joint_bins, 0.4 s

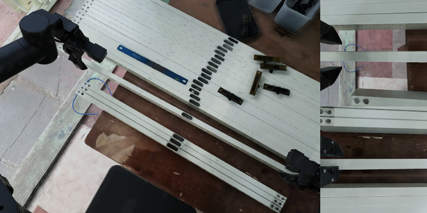R joints -37 -68 45 -102 5 26 79, 438 -351 58, -1 18 -98, 100 0 -1, 18. L joints -71 72 -87 -85 -2 13 -70, 443 480 40, 0 0 -100, -100 -1 0, 45. Camera 230 29 934, 21 12 -97, 50 -87 0

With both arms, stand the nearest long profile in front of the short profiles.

128 128 128 128 128 128 128 0 131 125 127 132 129 127 132 84
